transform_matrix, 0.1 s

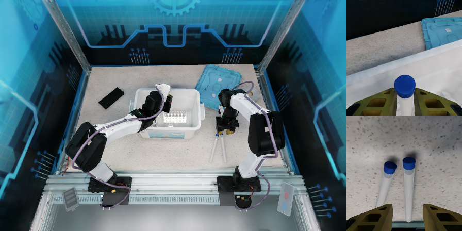R 243 -255 69, -24 0 -97, 0 -100 0, 27. L 391 36 183, 83 -37 -41, -40 -92 0, 14. Camera -165 2 959, 50 0 -87, 0 -100 0
right matrix: 0.970 0.001 -0.243 0.243 0.002 -1.000 0.003 -0.255 -0.243 -0.004 -0.970 0.069; gripper: 0.027
left matrix: 0.378 -0.402 0.834 0.391 -0.165 -0.916 -0.366 0.036 0.911 0.000 -0.413 0.183; gripper: 0.014

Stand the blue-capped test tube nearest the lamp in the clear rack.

right matrix: 0.970 0.001 -0.244 0.242 0.002 -1.000 0.003 -0.255 -0.244 -0.004 -0.970 0.069; gripper: 0.026
left matrix: 0.330 -0.411 0.850 0.396 -0.152 -0.911 -0.382 0.030 0.932 -0.003 -0.363 0.181; gripper: 0.008
